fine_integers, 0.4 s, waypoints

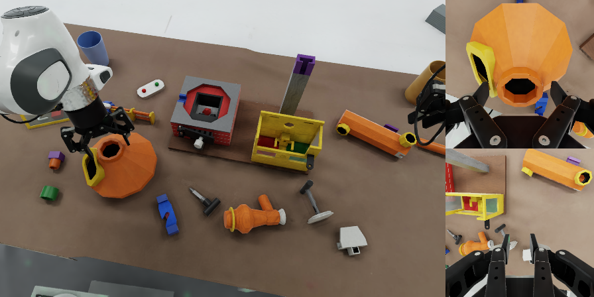R 510 -322 301, 8 25 -96, 2 -97 -25, 31. L 405 333 126, -20 -14 -97, 59 -81 0, 87. Camera 140 4 763, 45 8 -89, 19 -98 1
50959,-32166,30065,-28821,-163,-1128,3085,40489,33261,12619,28965,9359,-3643,8749

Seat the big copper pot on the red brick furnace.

50957,-32176,30064,-28838,-166,-1128,3111,40413,33261,12616,28975,9353,-3634,4760
